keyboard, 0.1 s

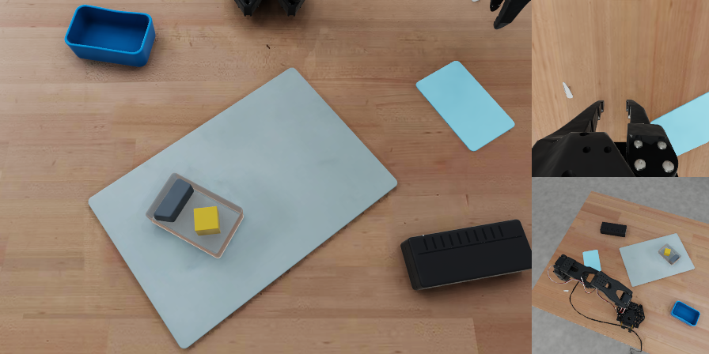R 287 425 366, 7 100 -1, 0 -1 -100, 20. Camera 464, 0 94 34, 100 0 0

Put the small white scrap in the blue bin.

> w4 x1
